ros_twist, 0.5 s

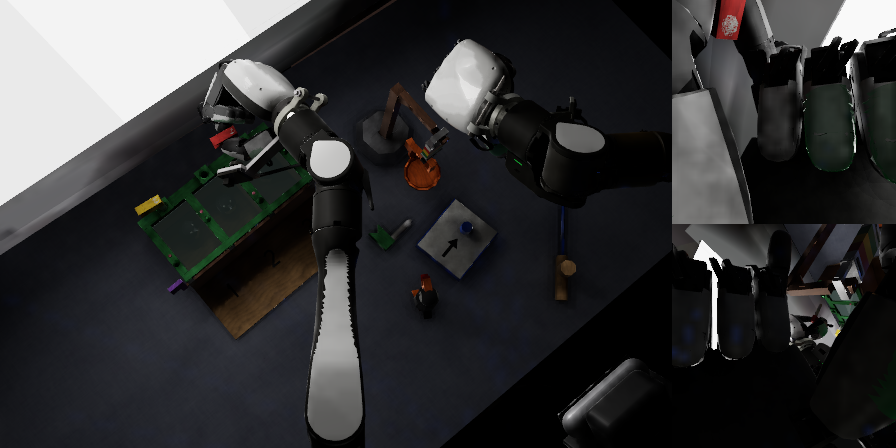R 450 -204 227, 0 0 -100, -100 -1 0, 70, tips 26 121 72, 30 27 78, 19 75 5, 35 73 -7, 50 72 -24. L 657 62 144, 18 16 -97, 96 -23 14, 10, tips 39 -96 64, 37 -60 66, 19 -76 8, 34 -74 -5, 46 -74 -24. Camera 274 178 1218, 17 -14 -97, -62 -78 0

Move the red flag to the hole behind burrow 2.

right_twist: {linear: {x: 0.000, y: 0.000, z: 0.000}, angular: {x: 0.00, y: 0.00, z: 0.00}}
right_gripper: {position: 0.075}
right_thumb: {thumb_x: 0.000, thumb_y: 0.000, thumb_z: 0.000}
right_index: {index_x: 0.000, index_y: 0.000, index_z: 0.000}
right_middle: {middle_x: 0.000, middle_y: 0.000, middle_z: 0.000}
right_ring: {ring_x: 0.000, ring_y: 0.000, ring_z: 0.000}
right_little: {little_x: 0.000, little_y: 0.000, little_z: 0.000}
left_twist: {linear: {x: -0.002, y: 0.072, z: 0.020}, angular: {x: 0.10, y: 0.03, z: -0.07}}
left_gripper: {position: 0.000}
left_thumb: {thumb_x: 0.000, thumb_y: 0.000, thumb_z: 0.000}
left_index: {index_x: 0.000, index_y: 0.000, index_z: 0.000}
left_middle: {middle_x: 0.000, middle_y: 0.000, middle_z: 0.000}
left_ring: {ring_x: 0.000, ring_y: 0.000, ring_z: 0.000}
left_little: {little_x: 0.000, little_y: 0.000, little_z: 0.000}
